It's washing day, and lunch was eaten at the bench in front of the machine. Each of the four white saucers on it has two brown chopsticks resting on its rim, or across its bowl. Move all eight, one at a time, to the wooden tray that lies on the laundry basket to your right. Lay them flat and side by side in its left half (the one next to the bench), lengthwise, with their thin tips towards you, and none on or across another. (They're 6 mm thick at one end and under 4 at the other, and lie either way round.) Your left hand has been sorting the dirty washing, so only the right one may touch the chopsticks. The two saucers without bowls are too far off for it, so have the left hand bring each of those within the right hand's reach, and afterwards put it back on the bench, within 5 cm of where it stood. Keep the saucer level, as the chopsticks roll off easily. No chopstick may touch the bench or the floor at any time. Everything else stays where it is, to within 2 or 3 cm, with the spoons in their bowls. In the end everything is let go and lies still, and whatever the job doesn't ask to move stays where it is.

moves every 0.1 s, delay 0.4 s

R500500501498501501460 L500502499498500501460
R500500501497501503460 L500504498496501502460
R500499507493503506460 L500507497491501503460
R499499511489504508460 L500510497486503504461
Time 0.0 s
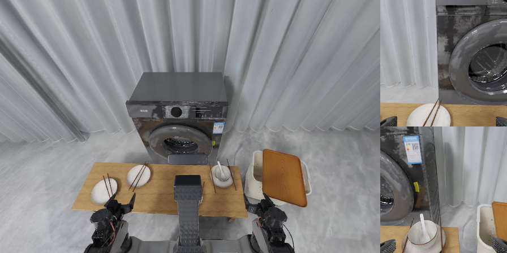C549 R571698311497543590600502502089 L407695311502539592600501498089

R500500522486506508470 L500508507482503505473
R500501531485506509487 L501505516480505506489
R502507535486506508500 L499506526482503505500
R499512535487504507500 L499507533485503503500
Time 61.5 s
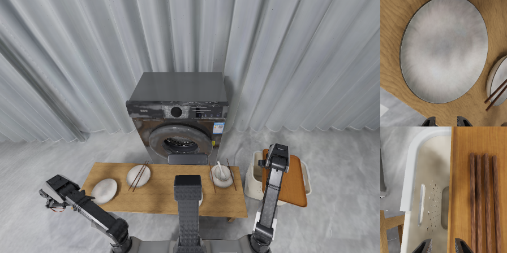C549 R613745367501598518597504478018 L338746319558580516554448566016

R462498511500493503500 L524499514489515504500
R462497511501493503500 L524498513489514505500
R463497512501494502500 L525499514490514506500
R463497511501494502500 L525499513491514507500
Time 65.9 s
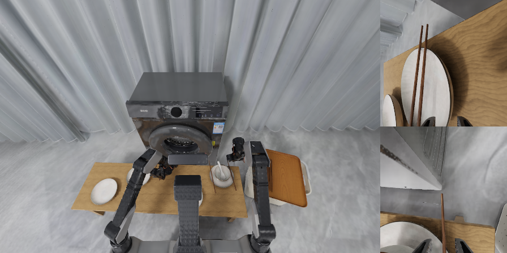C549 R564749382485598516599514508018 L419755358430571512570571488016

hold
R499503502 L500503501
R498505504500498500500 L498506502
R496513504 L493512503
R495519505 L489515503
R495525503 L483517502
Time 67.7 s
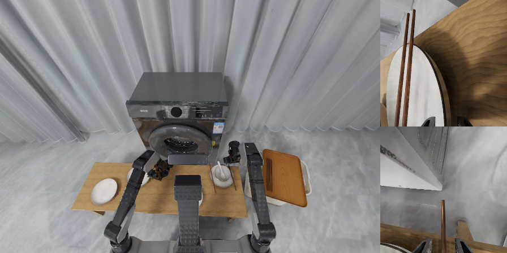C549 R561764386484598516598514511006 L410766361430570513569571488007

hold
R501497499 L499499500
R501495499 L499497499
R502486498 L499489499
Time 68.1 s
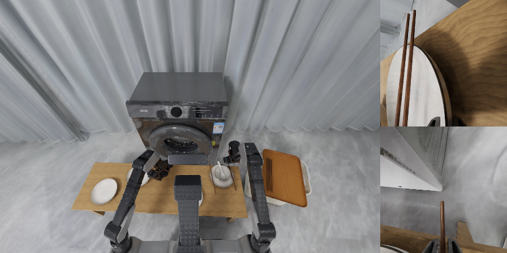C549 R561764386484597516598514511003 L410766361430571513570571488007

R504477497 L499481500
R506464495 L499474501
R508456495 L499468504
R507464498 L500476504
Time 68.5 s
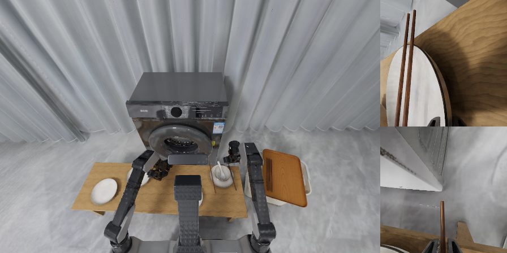C549 R561763386484597516598514511003 L410765360431571513570570487007

R505477500 L500486504
R503488498 L500493502
R503491498 L500493501
R503490498 L500493502
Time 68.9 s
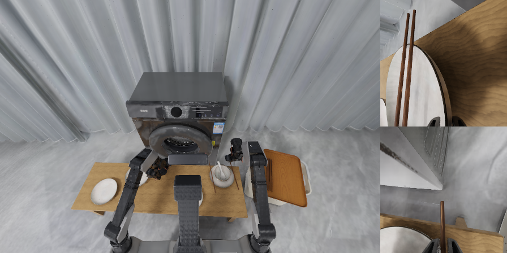C549 R562750384485597516599513510003 L410758360432572511571569488007

R503490498 L500493502
R503490499 L500495502
R502493499 L500497501
R502496499
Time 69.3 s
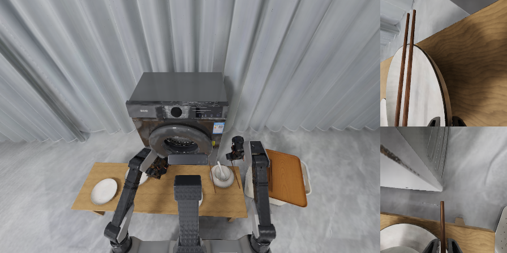C549 R563747383485598516599513510003 L410758360432572512571569487007

R502498500
R502498500
R502498499
R502499499
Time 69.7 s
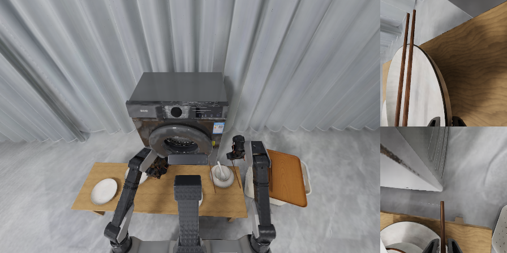C549 R563745383485598516599513510003 L410757361431571513570570488007

hold
hold
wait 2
R501499499500503500497 L502498500
R503500498499506500498 L504497499500501500494
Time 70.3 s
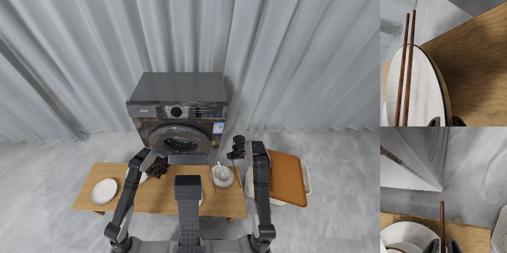C549 R564744383485597517599514510003 L410757361431571513570570488007

R506499496500512500498 L509493497500503500494
R509498495500516499497 L514490496500505500494
R513497493500518498497 L519487494500507500494
R514496494501519499498 L523485493501508500494
R515497492501520499498 L527481491500509500494
R515497492501520498498 L529480489500510499494
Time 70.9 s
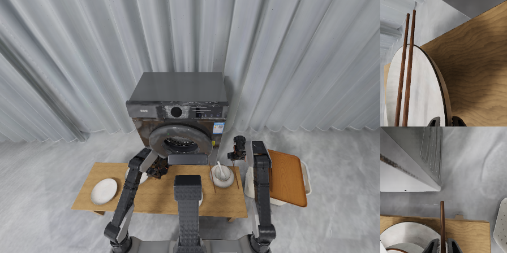C549 R565744381487598517599514495003 L413754359431571515569571485007

R514498492501520499498 L530480489500511499494
R514498493501519499498 L530480489500511499494
R515499492500519498498 L531481489500511499494
R515499492500520499498 L532483489500511500494
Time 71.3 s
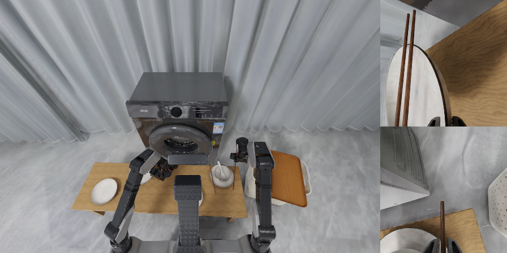C549 R571743378494598520593512467003 L423747356433571523567571476007

R514499492500520499498 L533486489500512500494
R515499492500520499498 L535490489500512499494
R514500493500519499498 L535494487500512499494
R515500492500519499498 L536496487500513500494
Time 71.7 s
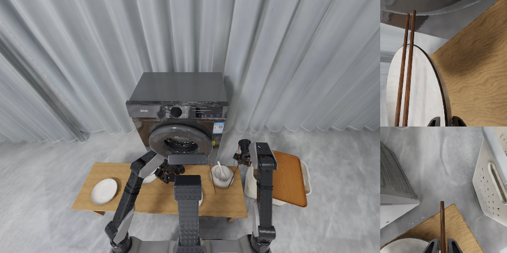C549 R576743374500598520580512441003 L434740351437571533562571466007

R515500492500520499498 L536499486500513500494
R515499492500520498498 L537501486500513500494
R515499492500519499498 L537502486499513500494
R514500492499519499497 L537503486499513500494
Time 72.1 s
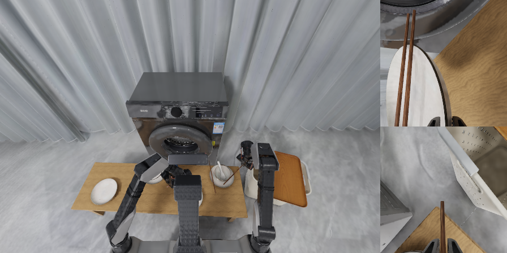C549 R582743370507598518560510421003 L447736346444571543556571457007

R515500491499520499498 L537503486499513500494
R514500491499520499498 L537502485500513500494
R515500491499520499498 L537502485500513500494
R515500491499520500498 L537502485499513500494
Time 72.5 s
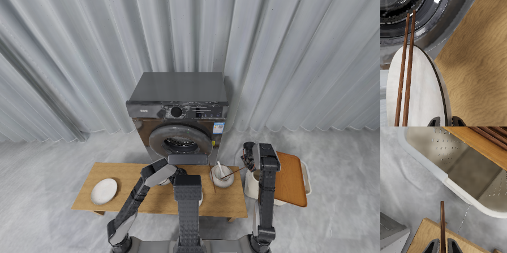C549 R588743367513598515535509407003 L461736341453571552548571448007

R515500491499520500498 L537502486500513500494
R515501491499520499498 L537502486500513500494
R515501492499519499498 L538503485500513499494
R515501492499519500498 L538502485500513499494
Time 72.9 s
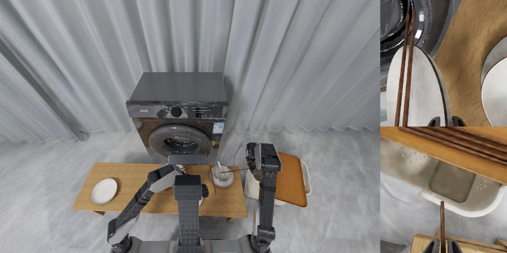C549 R593743363516598509506508401003 L474736336462571560538571440007

R515502492499520500498 L537501485500512499494
R515502492499520500498 L538502485500512498494
R515503492499520500497 L539502486500512498494
R515503492499520500498 L538501486501512498494
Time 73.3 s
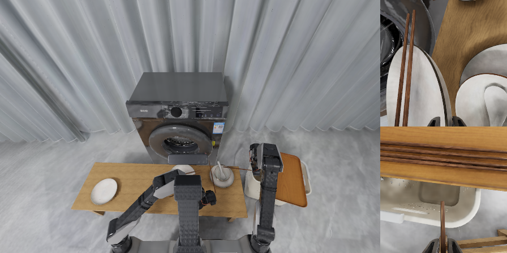C549 R599742359518598503478507403003 L488736330473571565525571434007

R514504492499520500498 L538501485501512498494
R514505492499520500498 L538501484500512498494
R515505491499520501498 L538501485500512498494
R515505491499520501498 L539501485500512498494
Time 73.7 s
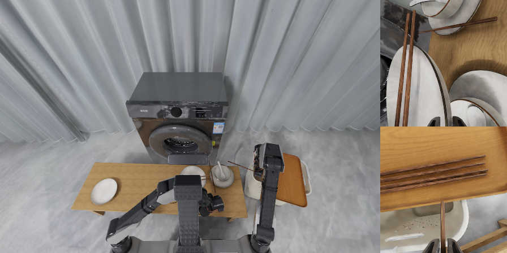C549 R604743355518598496451506413003 L502736325485571569513570430007

R515505491499520500498 L539501485500511498494
R514506492499520500498 L539501484500511497494
R514505492499520501498 L537501485500511497494
R515505491499520501498 L534500486499510497494
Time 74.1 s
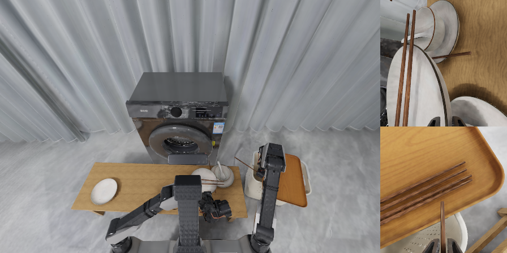C549 R610744352515598491428505431003 L515736320497571571499571429007

R516505491499520500498 L528500488499508497494
R515505491499520501498 L524499490500506497494
R514505492499520501498 L518499493500504498494
R515506491499520500498 L514499495499503498494
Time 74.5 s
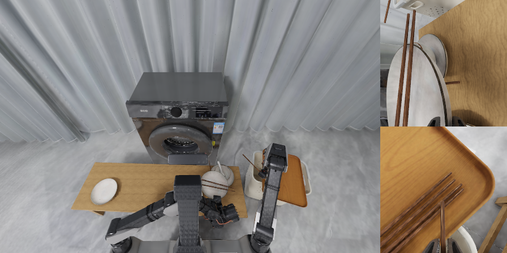C549 R615745348511598486411504455003 L528737314509571570488570430007

R515506491500520501498 L509499497
R515506491500520501498 L506499498
R511504494499512500498 L504498498
R509504495499510500498 L504498498
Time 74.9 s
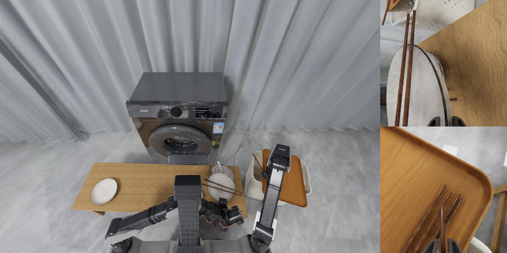C549 R620746345506598483402503482003 L534737312514571569483570431007

R508504496500513501498 L504498498
R509504494500513501498 L504498498
R506503496499507500498 L503499499
R505503497499507500498 L503499500
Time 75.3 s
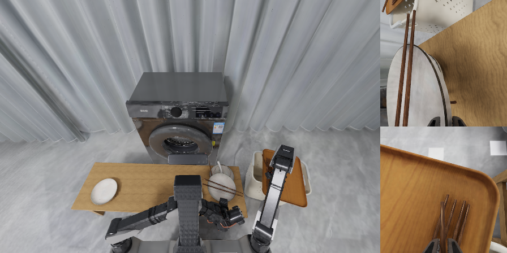C549 R624747342501598482400502503003 L534737312514571569483570431007

R506503498500510500498
R508503496500512500498
R506503497500508500498
R505503498500506501498
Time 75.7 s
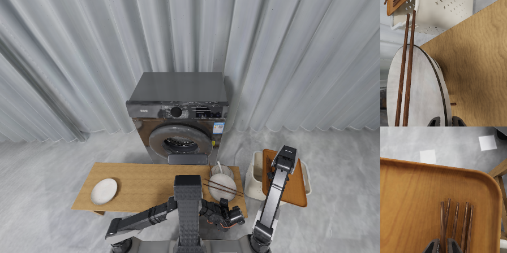C549 R626747340498598482401501517003 L535736312515571569484570431007

R504503498500506501498
R504503498500504500498
R501502499
hold
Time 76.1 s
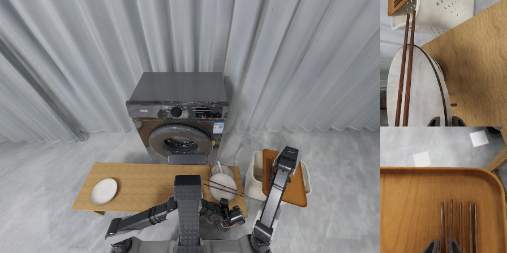C549 R628748339495598483404500529003 L535736312515571569484570431007

hold
hold
hold
R500505501
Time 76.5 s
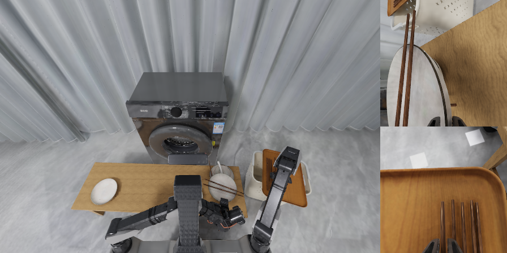C549 R628748339495598483405500532003 L535736312515571568484570431007

R501508502
R501507501
R500507501
R499507501
R499507500
R498505499
R498505499
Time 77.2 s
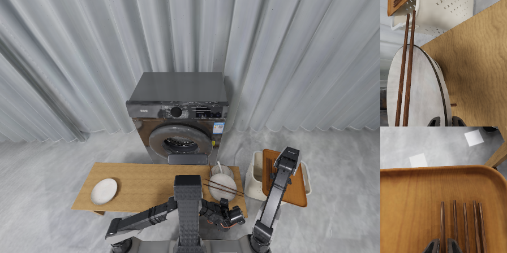C549 R629750338495598483405500533003 L535736312515571568484570431007

R498503500
R499502500
R499501500500500500514
R499501500500500500507
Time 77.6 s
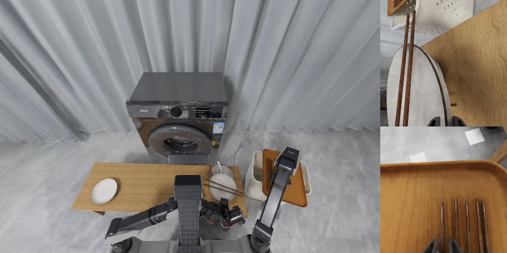C549 R629752339495599484405501532003 L535736312515571568484570431007

hold
hold
hold
hold
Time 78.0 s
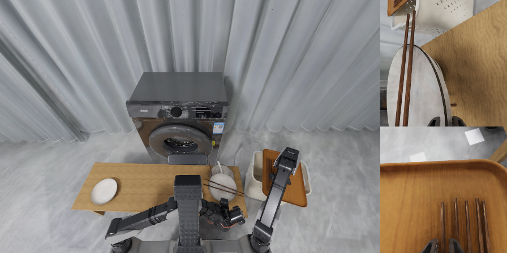C549 R629752339495598484405501533012 L535736312515571568484570431007

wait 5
R500498500
R499496500
R495489500500499500509
R491483500500499500509
R483477500501495499505
R479474500501491499500
R475472500502487499500
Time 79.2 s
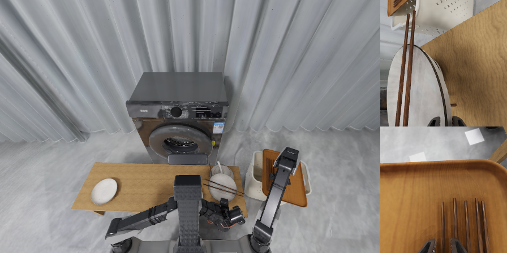C549 R628752338495598483405500532013 L535736312515571568484570431007

R474472500503485499500
R472472499503484499500
R473472500503484499500
R473472501503484499500
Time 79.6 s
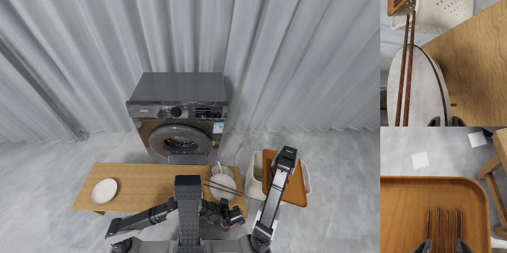C549 R621744338496599483403500523017 L535736312515571568484570431007

R473472500503484500500
R472473499503484500500
R473474498503485499500
R470478498503485500500
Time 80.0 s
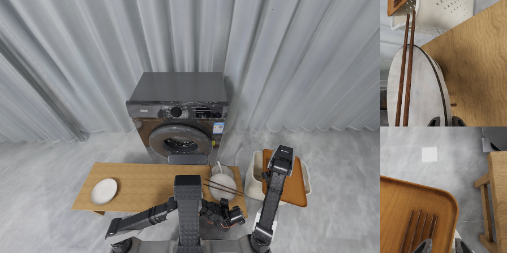C549 R610735337500599486400500501017 L535736312515571568484570431007

R469481498502484500500
R467487497502484500500
R465492497502484501500
R464496497502484501500
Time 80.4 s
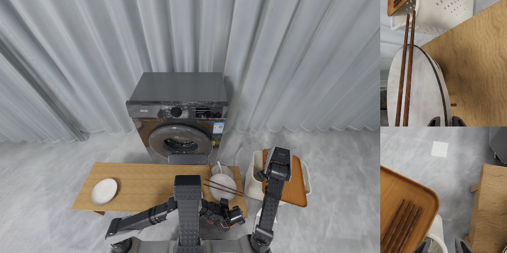C549 R599726337502599489402500480017 L535736312515571568484570431007

R464497498503483501500
R463497497503483501500
R463497497503484501500
R463498498502484502500
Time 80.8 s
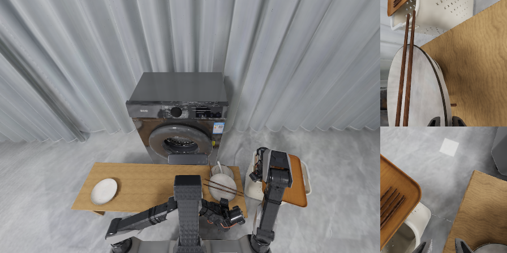C549 R586723336504599491409500459017 L535736312515571568484570431007

R463498498502484502500
R463498497502484502500
R463498497502483502500
R463499497502484502500
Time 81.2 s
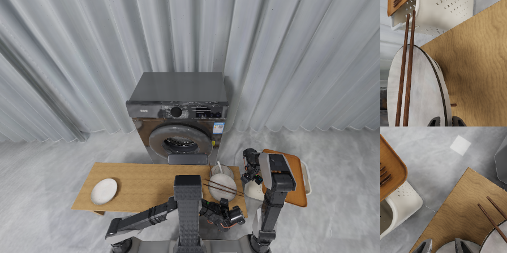C549 R572723335504600494420500440017 L535736312515571568484570431007

R463499497501484502500
R477500498500490501500
R480500499501491501500
R479500500501491501500
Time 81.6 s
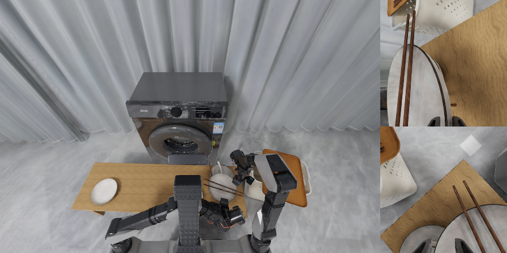C549 R557722334503600498435500424017 L535736312515571568484570431007

R477499499500490501500
R486500500500494501500
R489500500500495501500
R490499500501494500500
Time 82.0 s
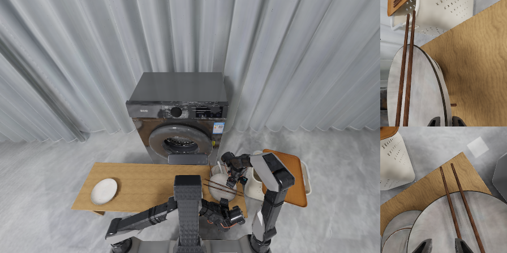C549 R548723333502600498446500416017 L535736312515571568484570431007

R489499500501494500500
R490499500500494501500
R491500501500495501500
R494500501500497500500
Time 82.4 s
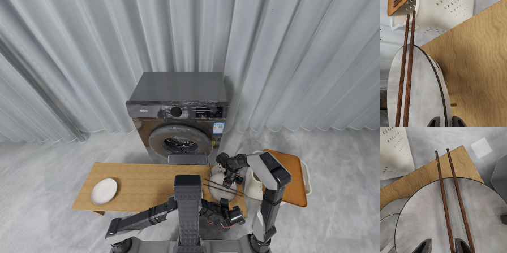C549 R543723332501600499453500412017 L535736312515571568484570431007

R494500501500496500500
R493499500500496500500
R494499500500497500500
R497499500
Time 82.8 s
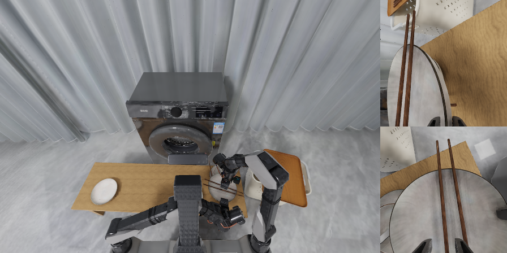C549 R540723332500600499459500409017 L535736312515571568484570431007

hold
hold
hold
R499504503
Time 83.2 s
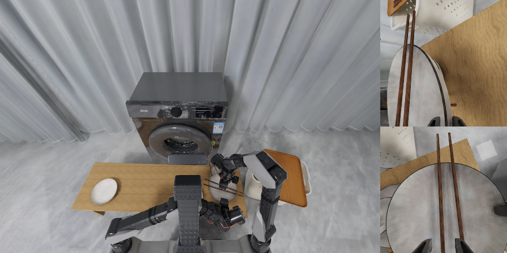C549 R538723332500600500462500407017 L535736312515571568484570431007

R496509504500499500500
R497518504
R498523502
R502524499
R503522499
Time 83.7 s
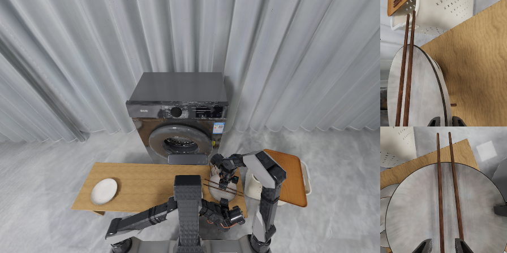C549 R537724333500600499463499407017 L535736312515571568484570431007

R502516499
R502511499
R501506499
R501503500
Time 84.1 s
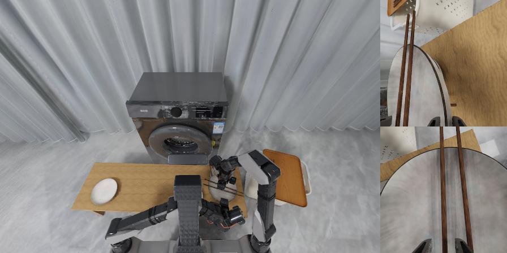C549 R536732334500600501464501407017 L535736312515571568484570431007

R501502500500500500482
R501501500500500500482
R502501499500500500494
R502501500
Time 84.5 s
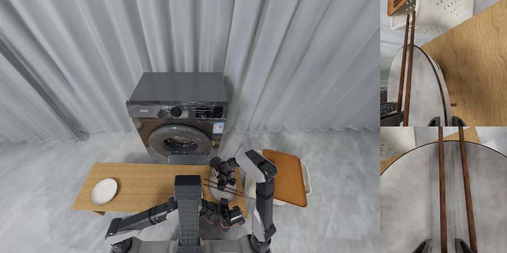C549 R536734334501600500464500407017 L535736312515571568484570431007

hold
hold
R500494500
R500488500
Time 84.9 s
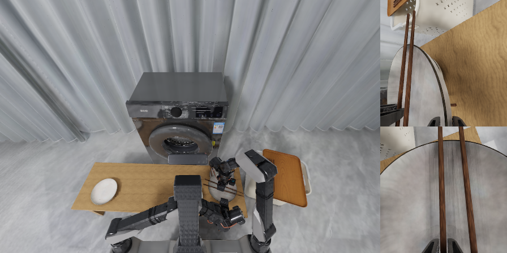C549 R536735334501600500464500407003 L535737311515571568484570430007

R500474500
R497463502
R496473504
R497488504
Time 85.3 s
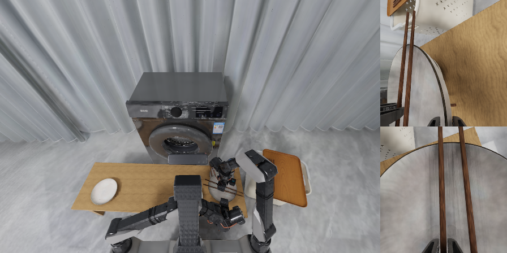C549 R537734333501600499464499407003 L535737312515571568484570431007

R499497501
hold
hold
hold
